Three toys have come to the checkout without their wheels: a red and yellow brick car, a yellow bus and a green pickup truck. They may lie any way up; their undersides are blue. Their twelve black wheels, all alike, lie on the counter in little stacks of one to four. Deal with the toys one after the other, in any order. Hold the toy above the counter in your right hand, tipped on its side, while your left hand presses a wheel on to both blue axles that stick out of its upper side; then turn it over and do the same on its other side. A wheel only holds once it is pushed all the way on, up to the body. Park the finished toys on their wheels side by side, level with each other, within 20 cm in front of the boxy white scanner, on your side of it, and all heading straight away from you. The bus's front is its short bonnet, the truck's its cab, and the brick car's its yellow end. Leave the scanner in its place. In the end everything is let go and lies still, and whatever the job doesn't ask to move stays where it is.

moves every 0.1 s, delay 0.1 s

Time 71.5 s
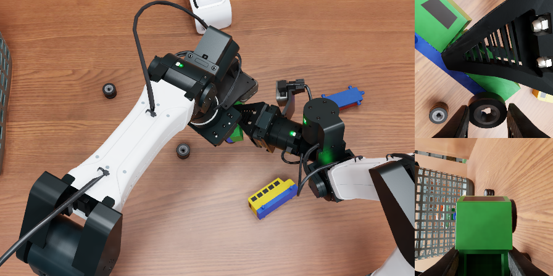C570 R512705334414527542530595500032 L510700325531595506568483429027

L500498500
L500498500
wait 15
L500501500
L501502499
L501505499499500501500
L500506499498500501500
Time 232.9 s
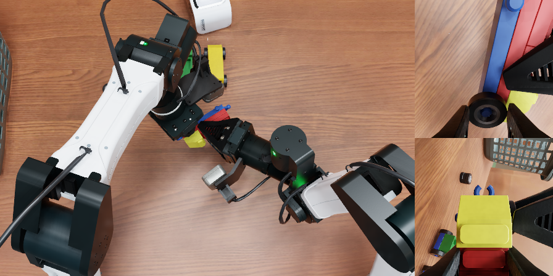C570 R502704331417519553479402503032 L492703326520598496560485422027

R499495500
R499495500
R499495500 L499499500
R499495500 L499498500
R499495500 L499498500500500500529
R499495500 L499498500500500500529
R499498500 L500498499500500500515
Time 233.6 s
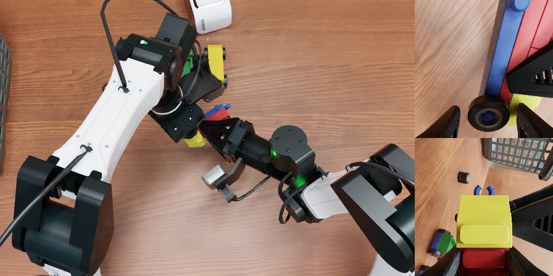C570 R501703331417518552480402502032 L491704327520598496561485422055

R500498501 L500498499
R500498501 L500498499
R499498501 L500498499
R500498501 L498491499
R500498501 L497484500
L496474502
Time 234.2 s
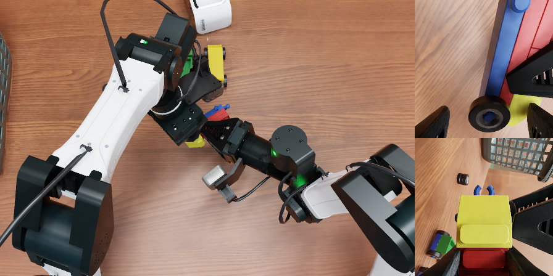C570 R501702331416517552481402501032 L491702326519598494561484422055

R501503501 L494467505503500499500
R501505500 L484471514503498500500
R501505500 L475478522504496501500
R502505500 L468490528503495503500
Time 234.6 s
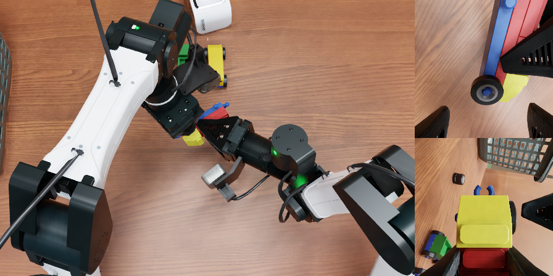C570 R501702331416516552481402500032 L488695327519598495562484423055

R502505501 L464499528502494505500
R501505500 L463502529503495506500
R501504500 L463506528503495506495
R501505500 L464510527503495506495
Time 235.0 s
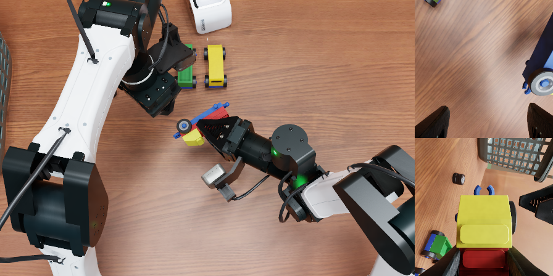C570 R501702331416516552481402500032 L476695337515599497570487429053

R501504500 L464514526502494507494
R501504500 L474509518502496506494
R501504500 L475511519503496505495
R501504499 L474513522504496505500
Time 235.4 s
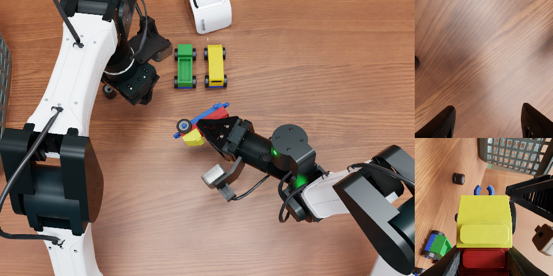C570 R501702331416516552481402500032 L468701342511599495574489434045

R500504499 L468519526503495506500
R501504499 L475514519502496506500
R501504500 L475514519502496506500
R501504500 L474514522503496506500
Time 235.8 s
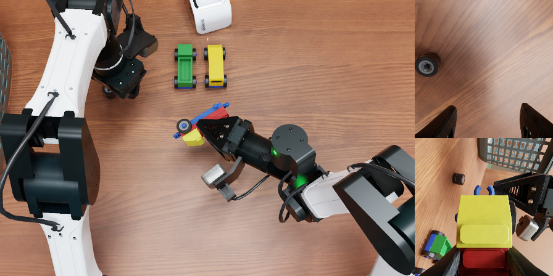C570 R501702331416516552481402500032 L461707347508600495578491438045

R500503499 L470517526503495506500
R500502499 L474514519502496505500
L479513515503496505500
L483511514503497505500
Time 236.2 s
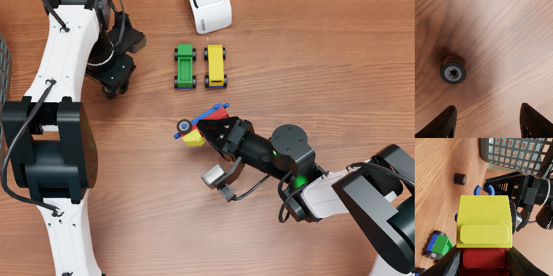C570 R501702331416517552481402501032 L454714353504600495581494442045

L484511513503497504500
L484512511502497504500
L485509509502497504500
L488504508502497503500
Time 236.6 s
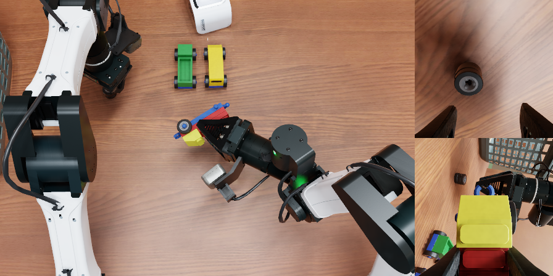C570 R501702331416517552481402501032 L451719355502600495582496443045

L491502507503497503500
L492503507503497503500
L492505505502497503500
L492507503501498503500
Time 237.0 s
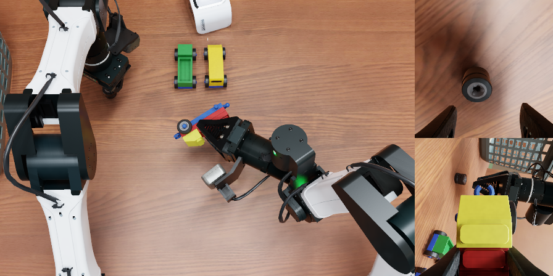C570 R501702331416517552481402501032 L450720356501600496583497444045

L493509502501498502500
L493507500501498502500
L493505498500498502500
L493504496499498502500
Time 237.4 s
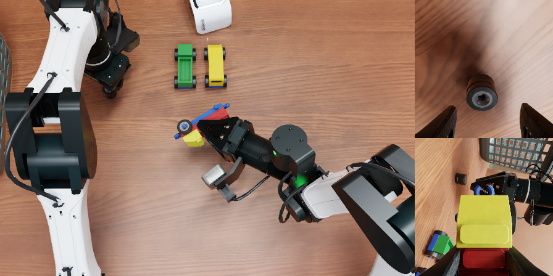C570 R501702331416517552481402501032 L450722357501600498583498444045

L493502497499498502500
L493502498499498502500
L493502498499498502500
L494502498
L496502498
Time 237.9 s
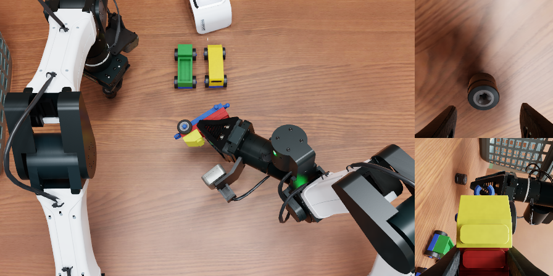C570 R501703331416517552481402501032 L449722357500600498584499445045

L498502498
L500502498
L500502498
hold
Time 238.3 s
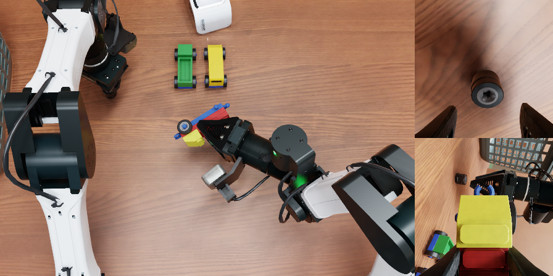C570 R501703331416517552481402501032 L449722357499600497584499446045

hold
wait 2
L500504500
L500507500
L500509501
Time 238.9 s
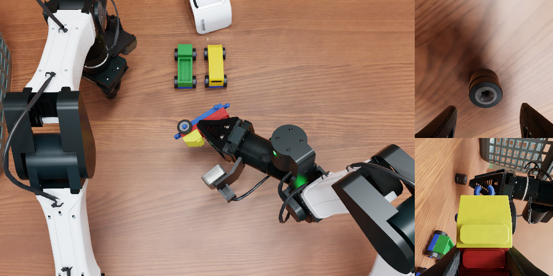C570 R501703331416517552481402501032 L449724356499600496584499446045

L500506502
L500506502
L500506502
L500508502
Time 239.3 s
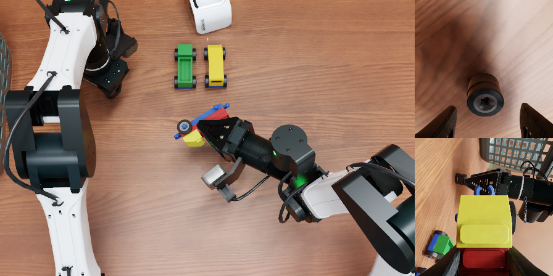C570 R501703331416517552481402501032 L449726356499600496584498446045

L500508501
L500505501
L500502502
L500499503
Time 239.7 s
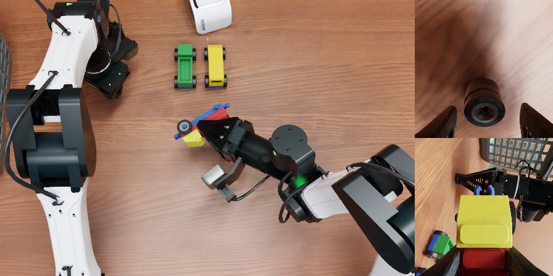C570 R501703331416517552481402501032 L449728356499600496584498446045

L500499503
L500499503
L500499503
L500499503
L500499502
L500499502
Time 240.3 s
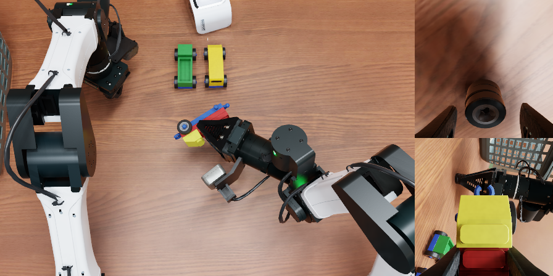C570 R501703331416517552481402501032 L449728356499600496584498446045

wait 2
L500499501501500500495
L500499501501500500495
L500499500500500500494
L500499499500500500494
L500499499500500500494
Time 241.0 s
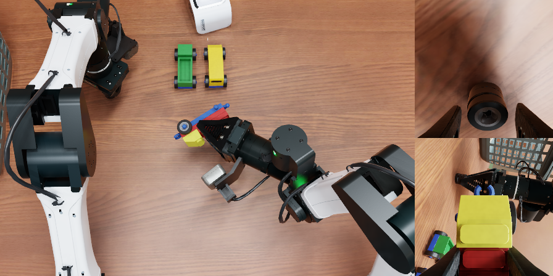C570 R501703331416517552481402501032 L449728357499600497584499446037

L500499499500500500494
L500499499500500500494
L500499499500500500494
L500499499500500500494
